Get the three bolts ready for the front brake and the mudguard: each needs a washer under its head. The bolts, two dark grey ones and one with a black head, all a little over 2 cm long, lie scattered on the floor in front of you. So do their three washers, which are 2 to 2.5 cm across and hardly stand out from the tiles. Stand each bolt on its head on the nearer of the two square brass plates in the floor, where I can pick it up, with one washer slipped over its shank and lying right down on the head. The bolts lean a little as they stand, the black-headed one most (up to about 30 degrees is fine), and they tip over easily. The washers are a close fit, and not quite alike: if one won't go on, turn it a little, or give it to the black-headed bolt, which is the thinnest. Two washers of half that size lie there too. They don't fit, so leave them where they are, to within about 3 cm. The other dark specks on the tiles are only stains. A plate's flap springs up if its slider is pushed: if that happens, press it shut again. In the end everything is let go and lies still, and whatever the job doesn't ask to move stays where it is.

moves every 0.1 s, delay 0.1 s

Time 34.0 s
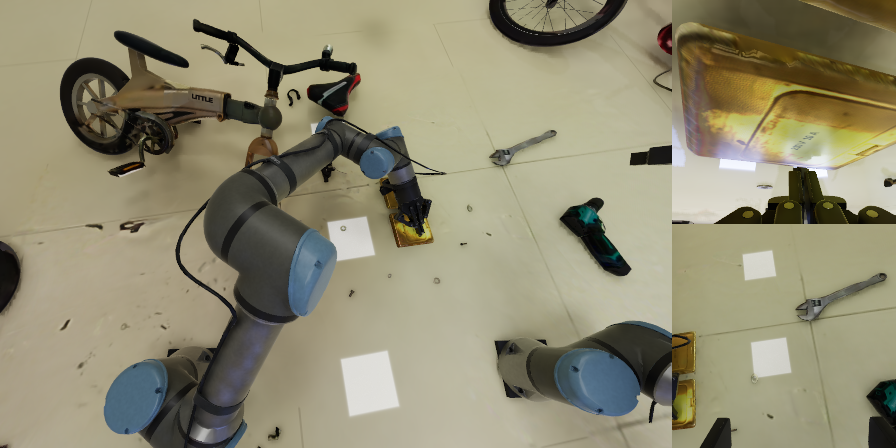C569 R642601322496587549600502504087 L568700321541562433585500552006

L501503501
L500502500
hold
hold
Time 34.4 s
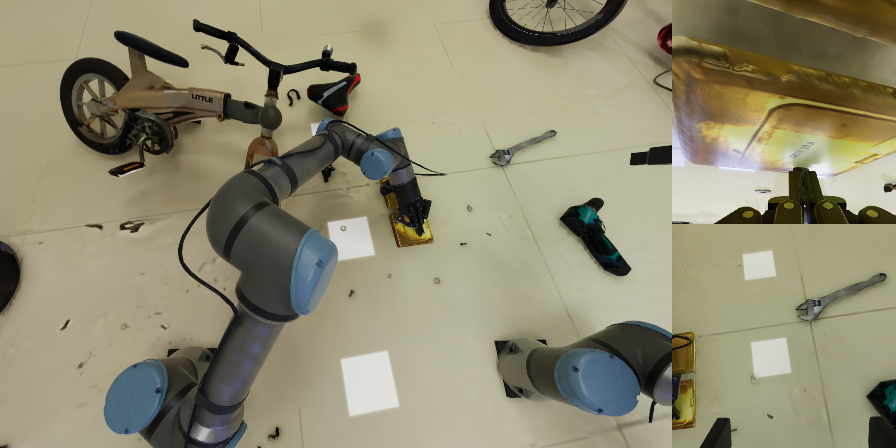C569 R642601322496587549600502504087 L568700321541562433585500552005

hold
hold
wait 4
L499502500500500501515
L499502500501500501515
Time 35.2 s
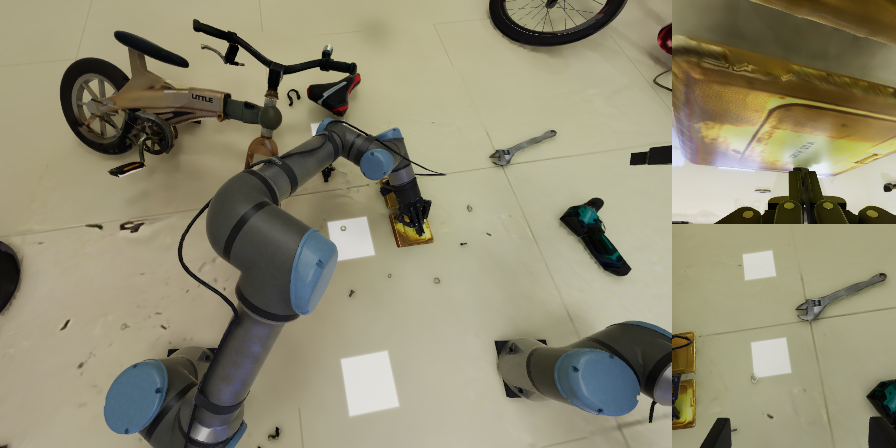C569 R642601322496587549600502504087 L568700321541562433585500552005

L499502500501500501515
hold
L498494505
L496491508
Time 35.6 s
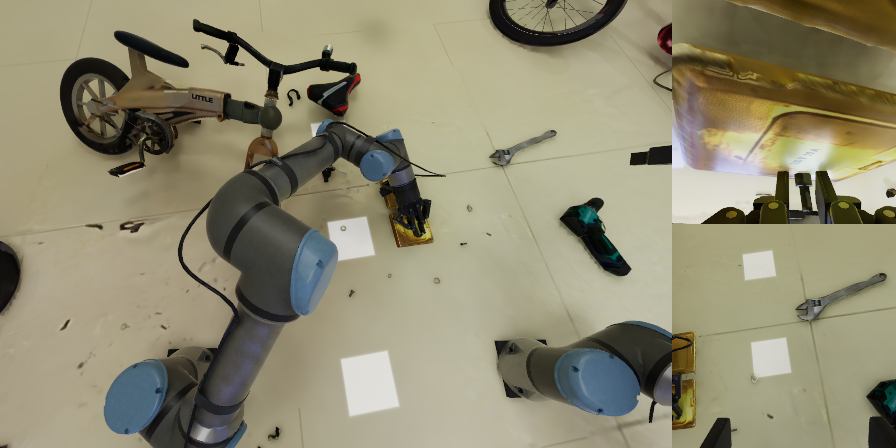C569 R642601322496587549600502504087 L568701321540563434585501552020

L490484511502501501500
L486480511505503502500
L476476499515510507506
L470477486524517511506
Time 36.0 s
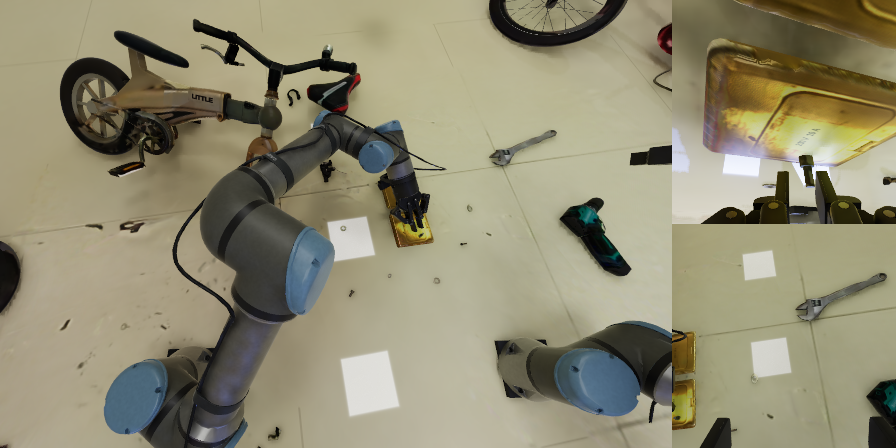C569 R642601322496587549600502504087 L563695324536568436587500549020

L464484471531521513506
L465491468533522512500
L463498464536522510500
L462499464538523508500
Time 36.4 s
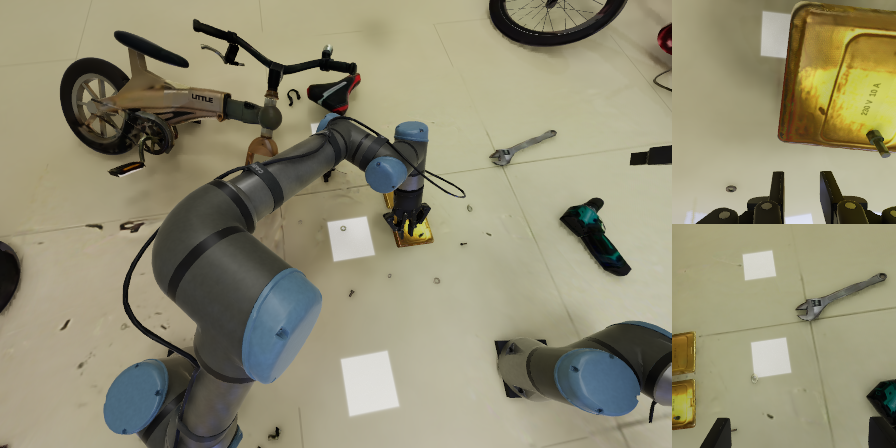C569 R642601322496587549600502504087 L550691313509593464597500523026

L462500463537523504500
L464499465536523502500
L464499465536523499500
L463499464538523497500
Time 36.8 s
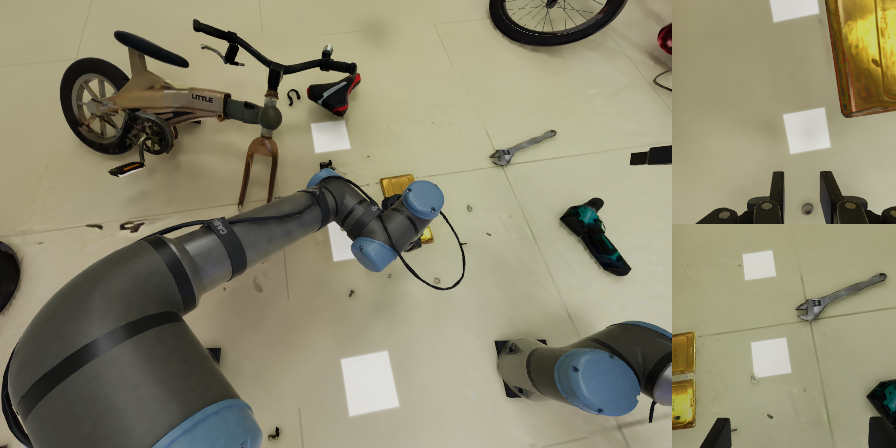C569 R642601322496587549600502504087 L535691298502599514599500489026

L464498463537523493500
L466498464536522491500
L466503464532521490500
L465508464529519489500
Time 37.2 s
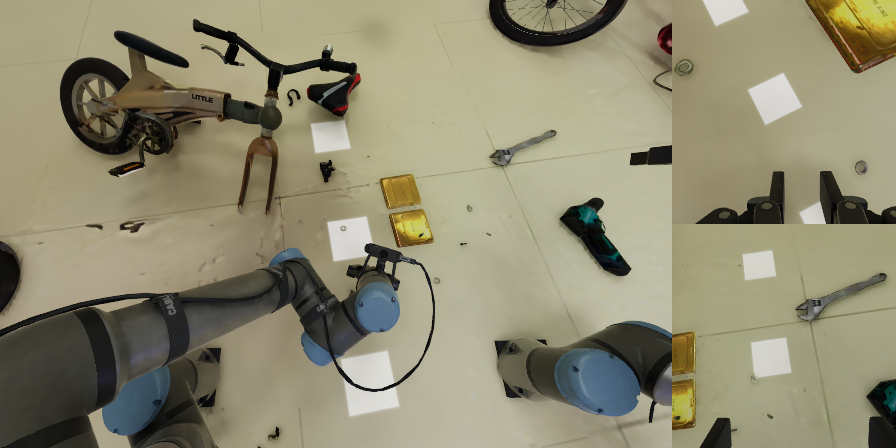C569 R642601322496587549600502504087 L524691286519585549594499465026

L468518467522515491500
L471526469516511492500
L479525477510507495500
L484519483506505497500
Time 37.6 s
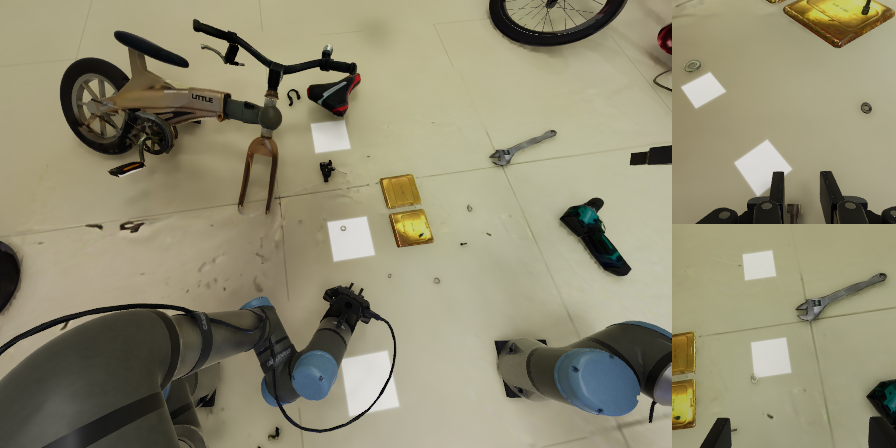C569 R642601322496587549600502504087 L514698275536569563587500450026

L492509493503502499500
L496504497
hold
hold
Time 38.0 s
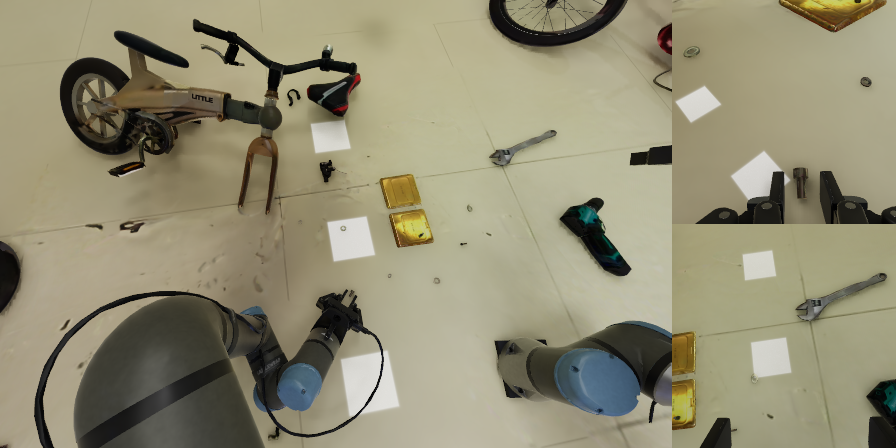C569 R642601322496587549600502504087 L512701273538567564586500448026

hold
hold
L501503502500501499490
L503506505500502500490
L503508505500502500491
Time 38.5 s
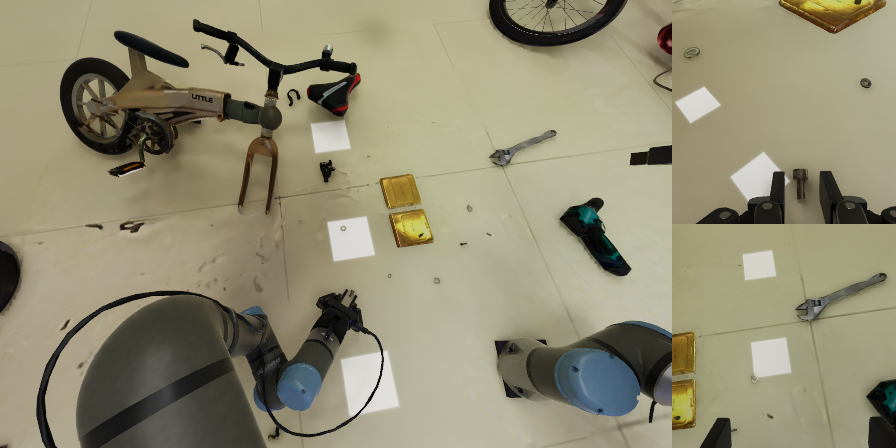C569 R642601322496587549600502504087 L512701274539567563585500448016

L502506503
L500504501
L500503500
hold
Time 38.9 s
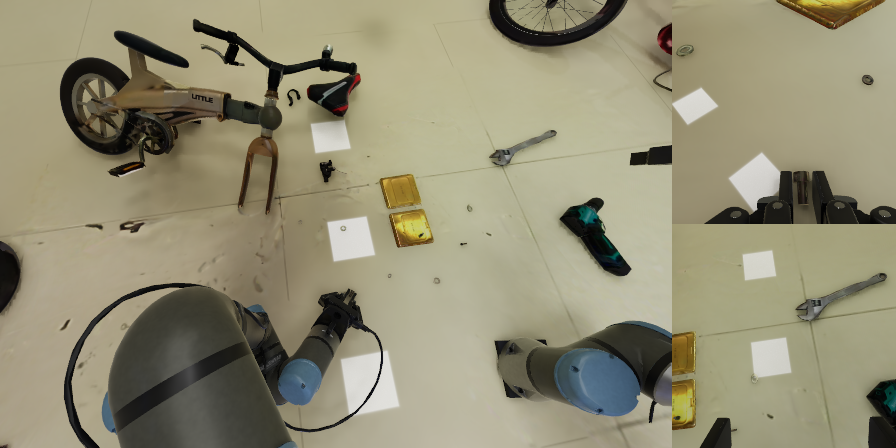C569 R642601322496587549600502504087 L513703275539567563585500447016

hold
L500501500500500500484
L500501500500500500484
L500500500500500500485
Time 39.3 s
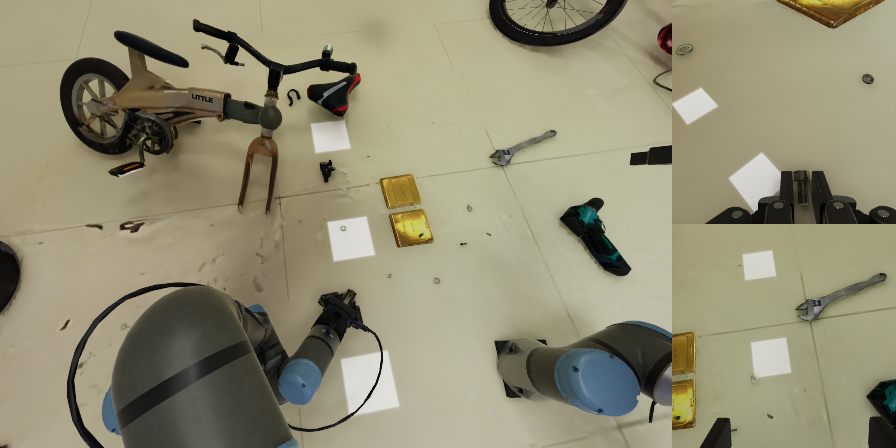C569 R642601322496587549600502504087 L513703274539567563585500447006

L500500500500500500495
L500500500500500500495
L500500500500500500495
L500494501
L501488501
L507481508493495504495
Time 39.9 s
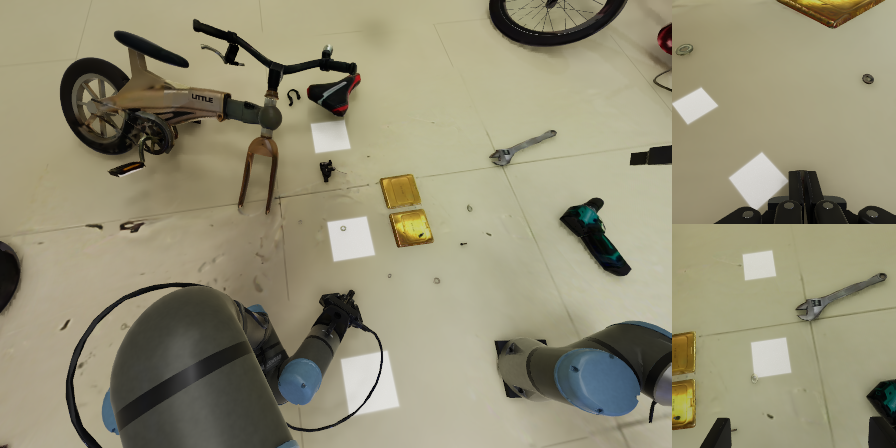C569 R642601322496587549600502504087 L513702275539567563585500447006

L512478515487491507495
L521480526479484510495
L515490520485488507495
L520495525480485508495
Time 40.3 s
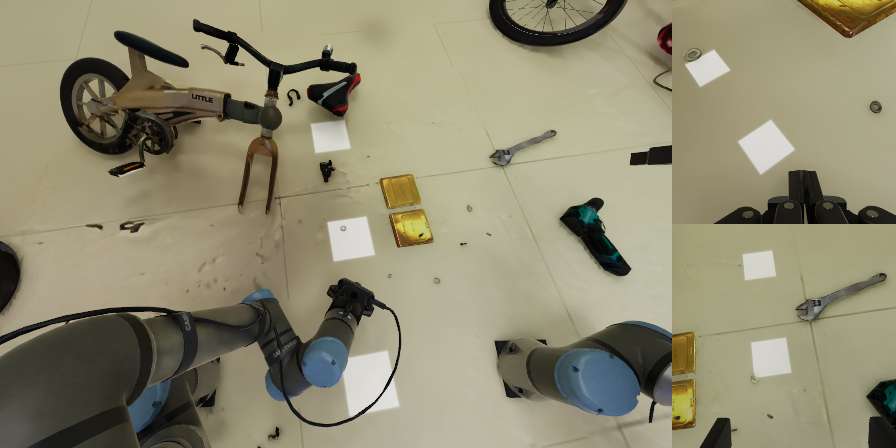C569 R642601322496587549600502504087 L519696282522583551592500461006

L522497528475483508495
L532492538467477509495
L532495538465476507495
L534495539463475505495
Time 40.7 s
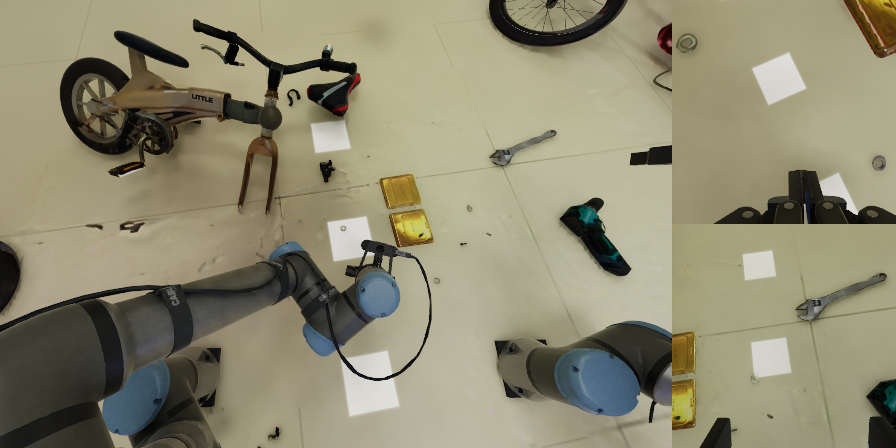C569 R642601322496587549600502504087 L528694293504597523599500483006

L533496539463475502495
L533495537465476500495
L532496536466477497495
L533495537466477494495
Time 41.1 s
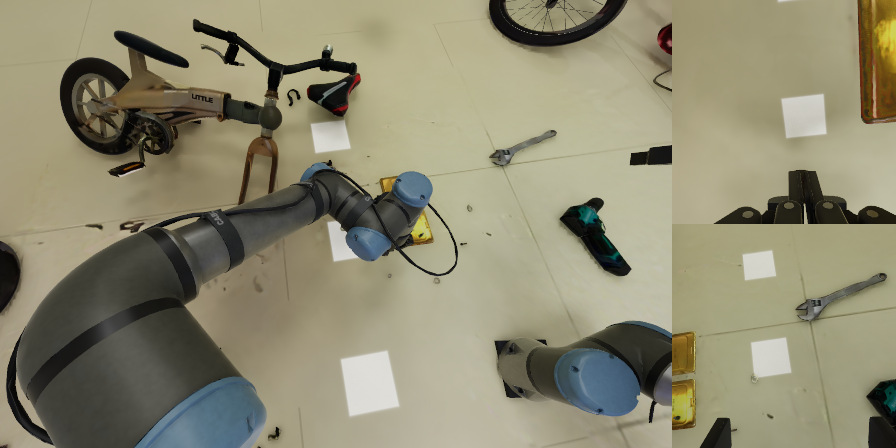C569 R642601322496587549600502504087 L540693306503598479599500514006

L534495538465476491495
L536494540465475488495
L533499537470478488495
L529505533475482488495
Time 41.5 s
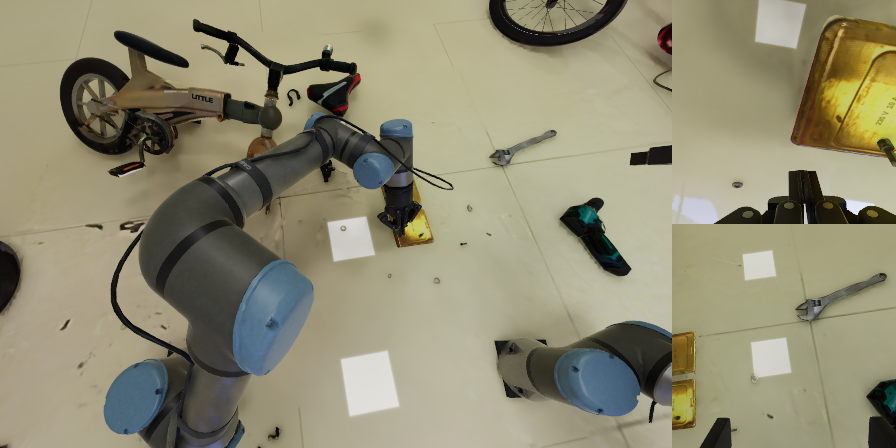C569 R642601322496587549600502504087 L553691321527579444590500544006

L520516523485489493495
L515524518492494496495
L508525510
L505521507
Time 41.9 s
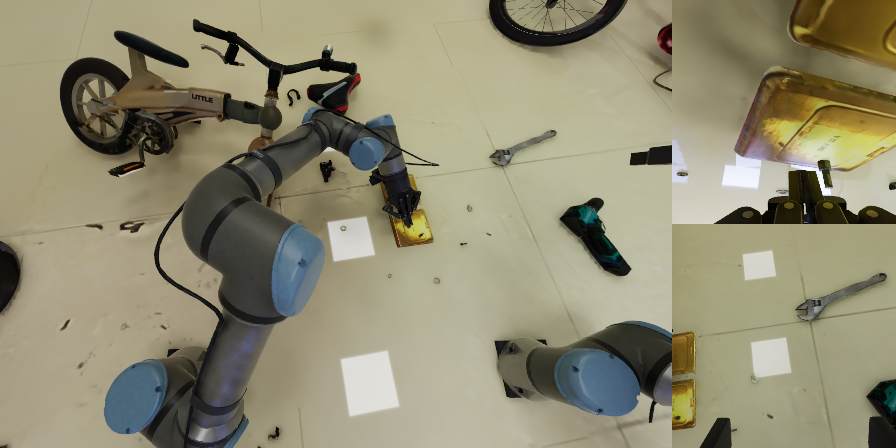C569 R642601322496587549600502504087 L559698327538568438585501552006

L501512503
L501507501
L500502501
hold
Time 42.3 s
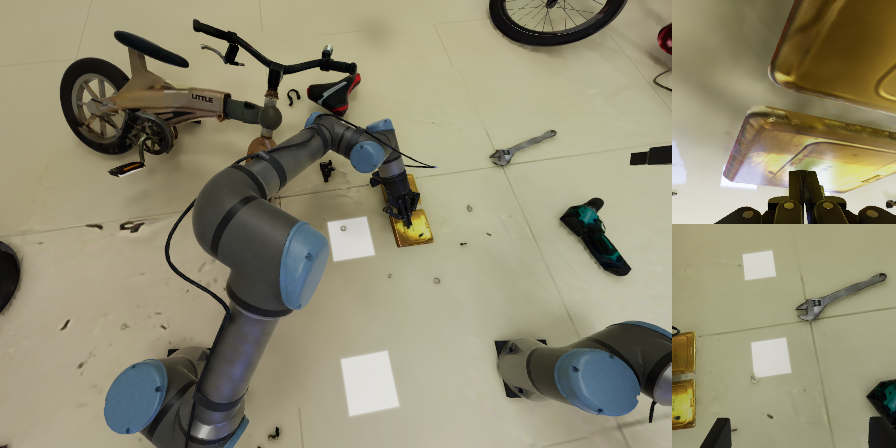C569 R642601322496587549600502504087 L559701328538568438585500552006

hold
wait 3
R497511500501495500460 L500501500500500500515
R494521499502489500460 L500501500500500500515
R486546498504476500460 L500501500500500500515
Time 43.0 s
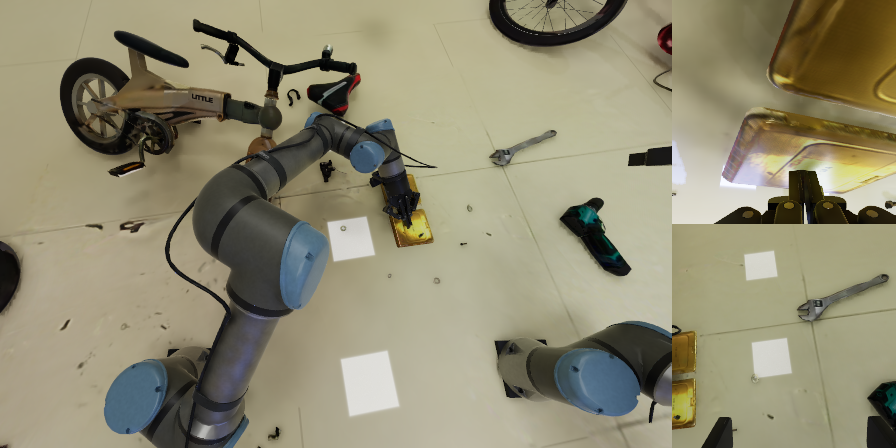C569 R641605322494587550600502509069 L559701328538568438585500553016

R481562497506468501460
R478577496507461502472 L498496503
R478578496507460503481 L496493507
R477579496506459504500 L488484510502501501500
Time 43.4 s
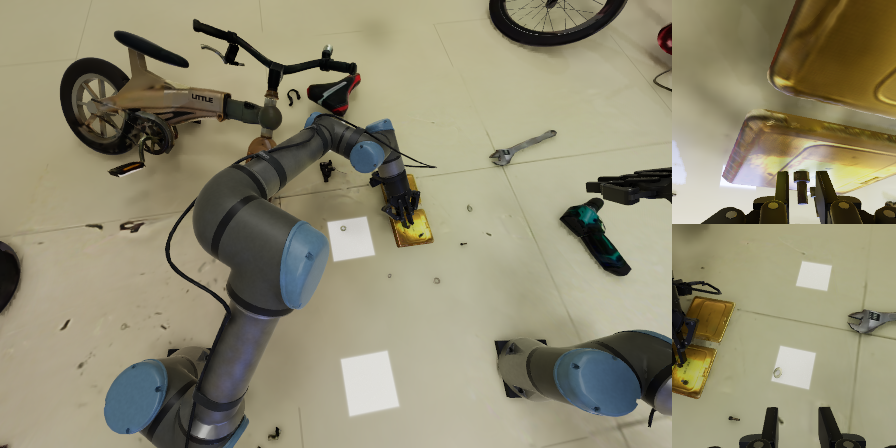C569 R633629320470582548586502551026 L559700329538568437585501553020

R476580496506459505500 L483477511503502501500
R477577495505460506500 L468470501508506504506
R479574495505462506500 L458468491512509506506
R479574495504462506500 L448472480516511508506
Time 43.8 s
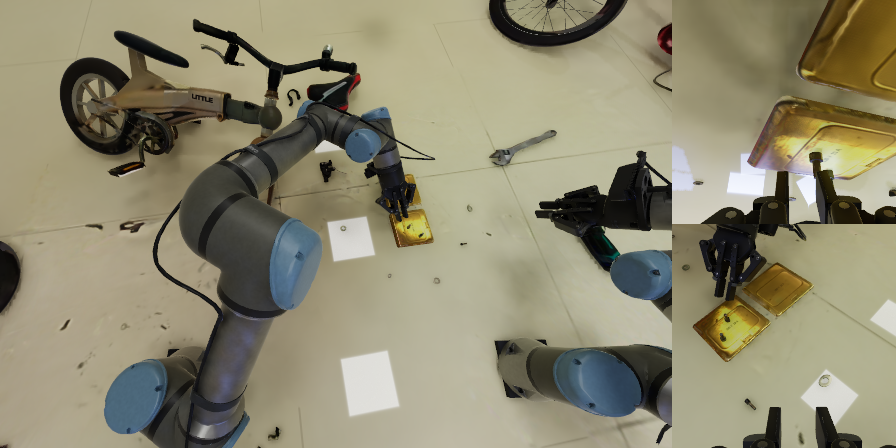C569 R625657319443576531550501587026 L549692330531575441588501547026

R478578494503461507500 L447477477517511507500
R475577494502461507500 L448482476516511507500
R474573494501463507500 L451482478516511506500
R470560495501471505500 L451483478516511505500
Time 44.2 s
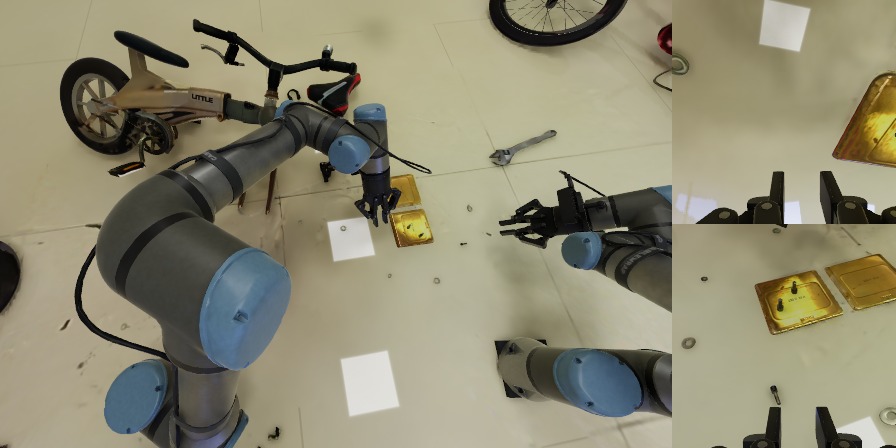C569 R616685317429570502503501600026 L530685322516587454594501535026

R467551494500478504500 L449482476517511505500
R472534495500487503500 L447482475517511504500
R479524496500491502500 L447482476517511504500
R490509499500496501500 L447482476517512503500
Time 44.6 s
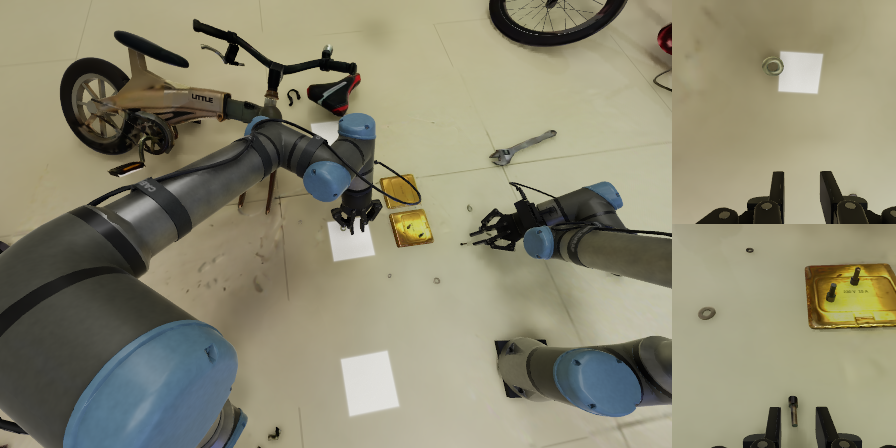C569 R606699315427567486482500598026 L511679313506596472598500522026

R495504500 L447482477518512503500
L450483478517511502500
L454484479516509501500
L465487484512507501500
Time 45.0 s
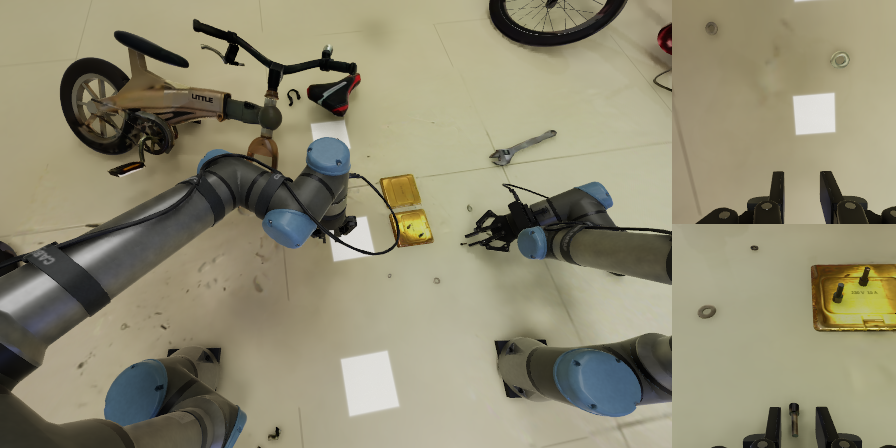C569 R605700314427567485480501598026 L493673305501600492600500508026

L474490488509505501500
L488495495504503500500
L495497498
hold
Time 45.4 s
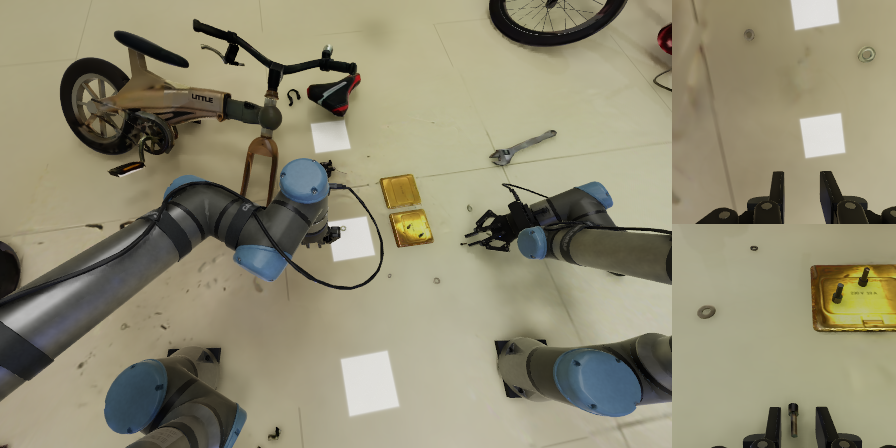C569 R605700315427567485480500598026 L486671302500600500600500503026

hold
hold
R498503498500500500490
R495506497500499500490
R495507496500499500491
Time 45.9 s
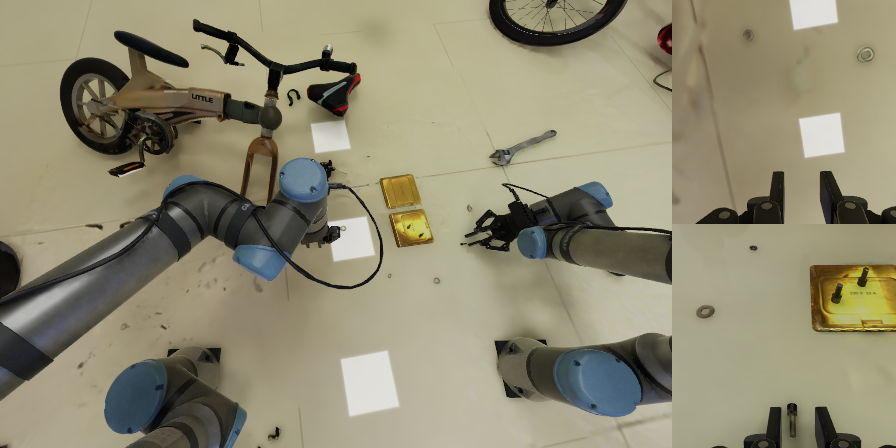C569 R604701314427567485480500598016 L486671302500600500600500503026

R497505497
R499503498
R499502498
R500502498
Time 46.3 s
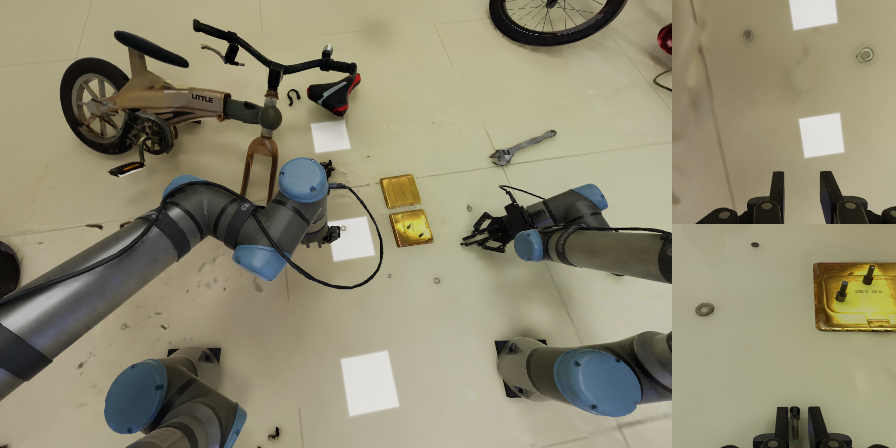C569 R604702314427567485479500598016 L486671302500600500600500503026

R500501498
hold
hold
hold
hold
hold
R500501500
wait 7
R500501500
hold
hold
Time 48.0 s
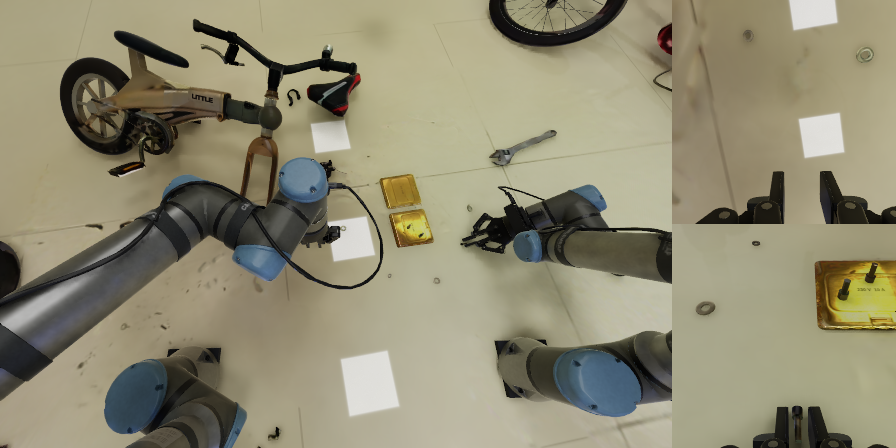C569 R604703314427567484479500598016 L486671302500600500600500503026

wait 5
R500501500
hold
hold
hold
hold
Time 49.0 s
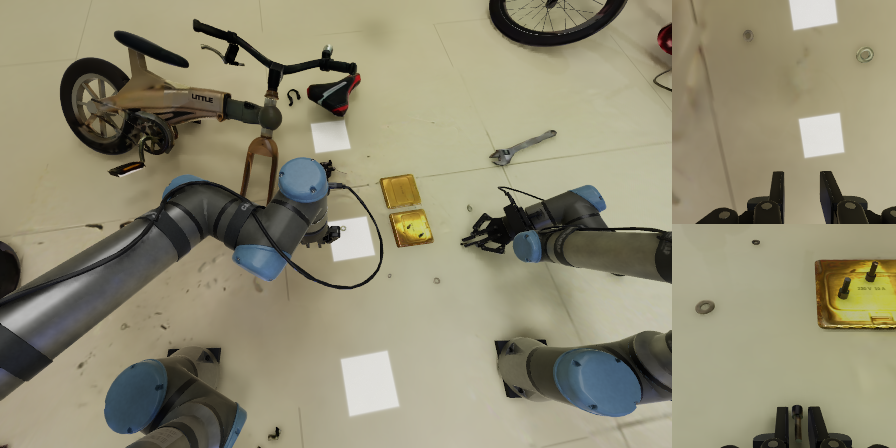C569 R604703314427567484479500598016 L486671302500600500600500503026

hold
hold
hold
R500501500
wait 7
R500501500
hold
hold
hold
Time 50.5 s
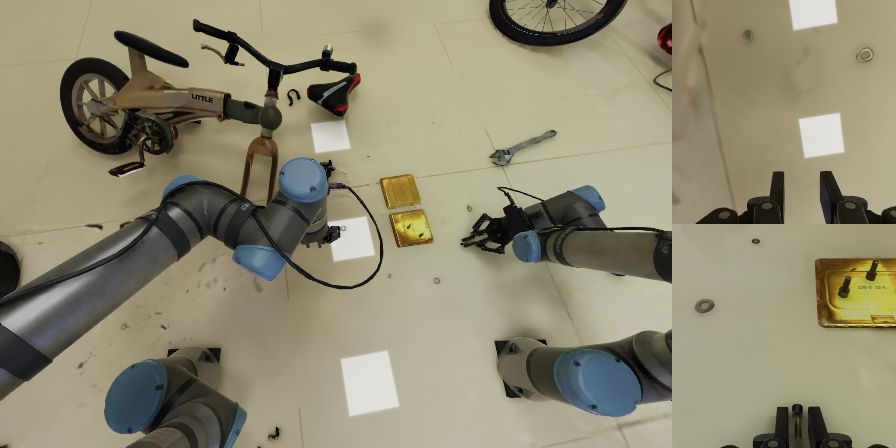C569 R604704314427567484479500598016 L486671302500600500600500503026

hold
hold
hold
hold
R500501500
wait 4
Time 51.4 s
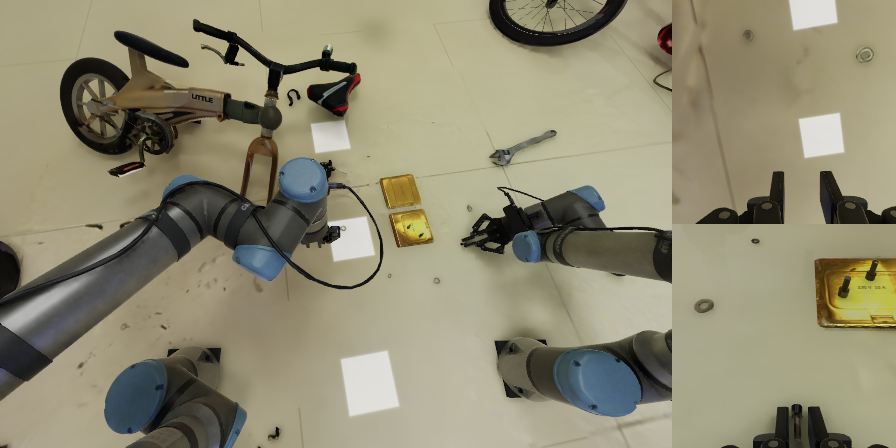C569 R604704314427567484479500598016 L486671302500600500600500503026

hold
hold
R500500500
R500498500
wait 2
R500499500500500500484
R500499500500500500484
R500500500500500500485
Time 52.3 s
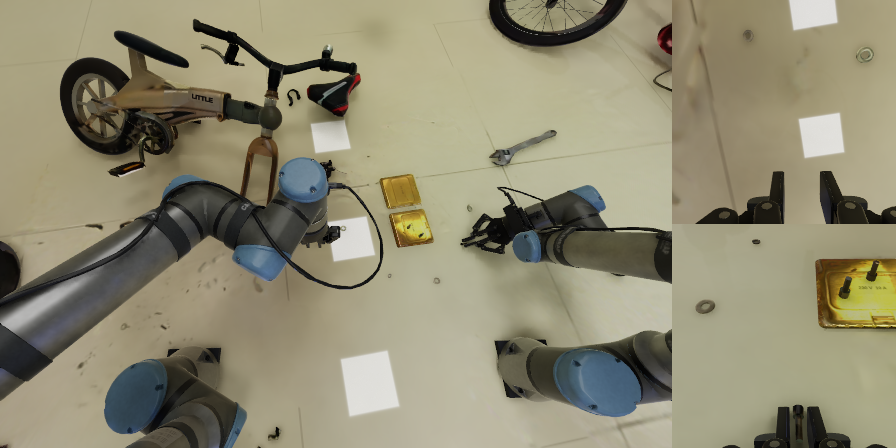C569 R604704313427567484479500598003 L486671302500600500600500503026

hold
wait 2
R500493501
R499487501500501499497
R493479505501509492497
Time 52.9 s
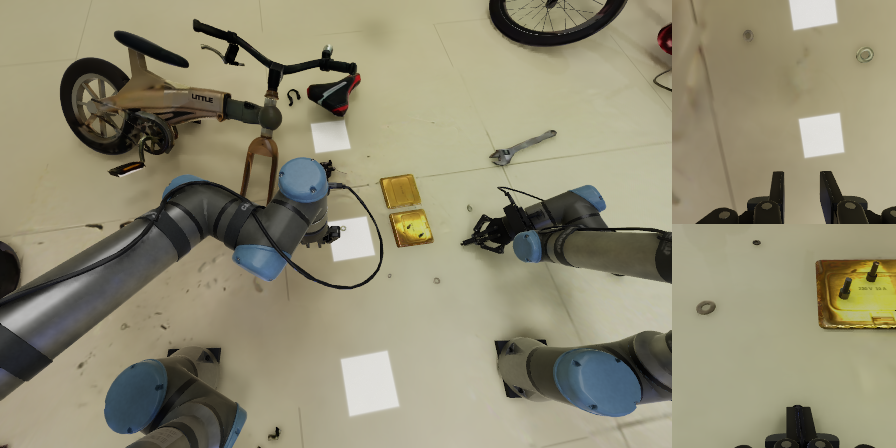C569 R604702314427567484479501598003 L486671302500600500600500503026

R488478509502517486497
R480483514501528477497
R476491517499534472497
R472496518495539469497
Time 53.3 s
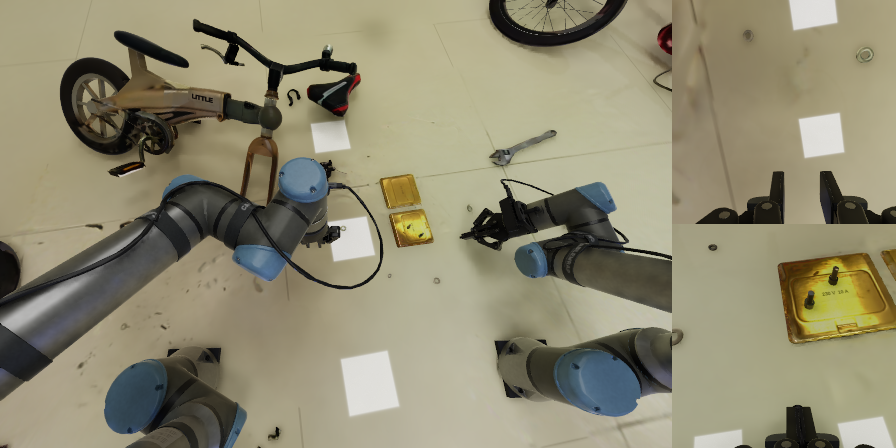C569 R598696318445583504509501600003 L486671302500600500600500503026

R472495519493540469497
R473495518488540471497
R473494518485539472497
R473494517481539475497
